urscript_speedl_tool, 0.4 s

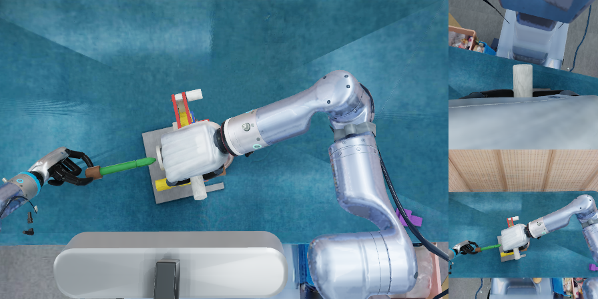R -49 767 76, 10 89 -44, -98 0 -22, 21, tips -15 95 112, -33 109 140, -35 76 91, -47 74 74, -61 70 60. L -312 1027 111, 91 41 -8, -20 59 79, 30, tips 8 94 119, 30 115 146, 31 83 91, 43 84 73, 56 79 58. Camera 1152, 0 99 16, 100 0 0

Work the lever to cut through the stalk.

speedl(in_tool([0.000, 0.000, 0.000, 0.00, 0.00, 0.00]), a=5) # right
rq_move(255) # right
set_thumb([0.000, 0.000, 0.000]) # right
set_index([0.000, 0.000, 0.000]) # right
set_middle([0.000, 0.000, 0.000]) # right
set_ring([0.000, 0.000, 0.000]) # right
set_little([0.000, 0.000, 0.000]) # right
speedl(in_tool([-0.008, -0.003, 0.014, 0.01, -0.03, 0.01]), a=5) # left
rq_move(255) # left
set_thumb([0.000, 0.000, 0.000]) # left
set_index([0.000, 0.000, 0.000]) # left
set_middle([0.000, 0.000, 0.000]) # left
set_ring([0.000, 0.000, 0.000]) # left
set_little([0.000, 0.000, 0.000]) # left
